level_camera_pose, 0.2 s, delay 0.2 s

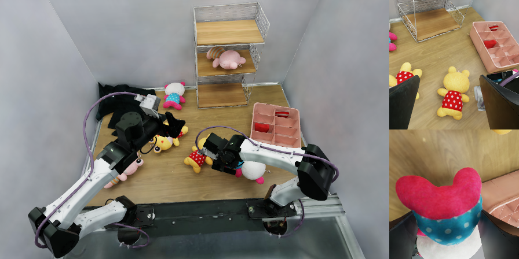R 153 835 396, 6 93 37, 29 -37 88, 75. L -94 601 459, 57 14 81, 81 -27 -52, 82. Camera 935, -2 83 56, 100 3 0
R538709349506593537529463588075 L476650365557514581581473448082

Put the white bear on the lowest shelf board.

R540706349510591539527459587035
